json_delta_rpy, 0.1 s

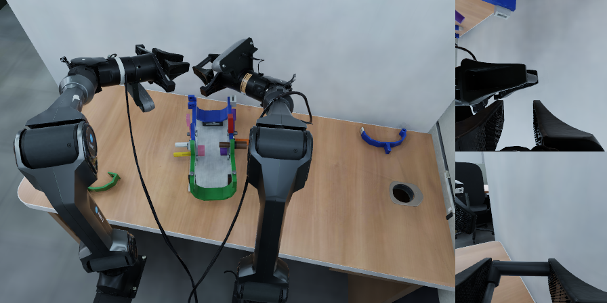R 477 69 216, 47 87 -15, 88 -48 2, 53. L 430 114 249, 67 -68 -30, 71 71 -3, 29. Camera -178 -117 807, 56 11 -82, 20 -98 1

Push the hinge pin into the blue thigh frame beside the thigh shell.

{"right": {"position": {"x": -0.3, "y": -0.1, "z": 0.7}, "rotation": {"roll": -2.1, "pitch": -3.5, "yaw": 0.8}, "grip": 0.14}, "left": {"grip": 0.32}}
